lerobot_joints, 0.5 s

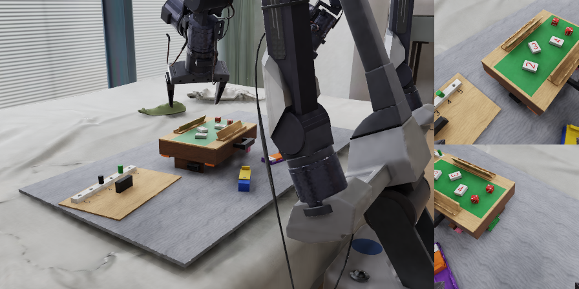R joints 18 68 -41 9 5 -24, 284 -239 235, 41 33 -85, 62 -78 -1, 95. L joints -18 71 -43 9 -7 25, 293 224 235, 38 -35 -85, -66 -75 1, 95. Camera -256 941 436, 54 -78 -32, -82 -57 0
{"right_j1.pos": 18.1, "right_j2.pos": 68.3, "right_j3.pos": -40.5, "right_j4.pos": 8.7, "right_j5.pos": 4.6, "right_j6.pos": -24.0, "right_grip.pos": 100, "left_j1.pos": -17.7, "left_j2.pos": 71.0, "left_j3.pos": -42.9, "left_j4.pos": 9.0, "left_j5.pos": -6.5, "left_j6.pos": 25.4, "left_grip.pos": 100}

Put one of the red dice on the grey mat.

{"right_j1.pos": 19.2, "right_j2.pos": 67.9, "right_j3.pos": -40.1, "right_j4.pos": 7.9, "right_j5.pos": 4.9, "right_j6.pos": -25.7, "right_grip.pos": 100, "left_j1.pos": -18.7, "left_j2.pos": 70.8, "left_j3.pos": -42.7, "left_j4.pos": 7.9, "left_j5.pos": -6.7, "left_j6.pos": 26.6, "left_grip.pos": 100}
